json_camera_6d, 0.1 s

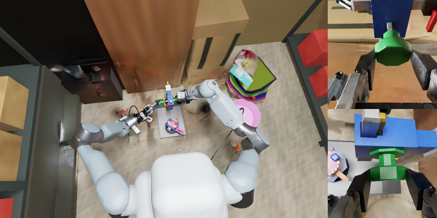R 85 -62 1306, -52 15 84, -15 -99 9, 42. L -33 -41 1306, 79 -58 20, 1 34 94, 42. Camera 1493, -1 -34 -94
{"right": {"position": [0.085, -0.062, 1.306], "rotation": [-0.844, 0.077, -0.531, -0.146, -0.985, 0.088], "gripper": 0.042}, "left": {"position": [-0.033, -0.041, 1.306], "rotation": [0.616, 0.737, -0.277, 0.012, 0.343, 0.939], "gripper": 0.042}}

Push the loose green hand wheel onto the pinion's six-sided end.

{"right": {"position": [0.085, -0.062, 1.306], "rotation": [-0.844, 0.077, -0.531, -0.145, -0.986, 0.087], "gripper": 0.028}, "left": {"position": [-0.028, -0.044, 1.308], "rotation": [0.628, 0.727, -0.277, 0.018, 0.342, 0.940], "gripper": 0.028}}
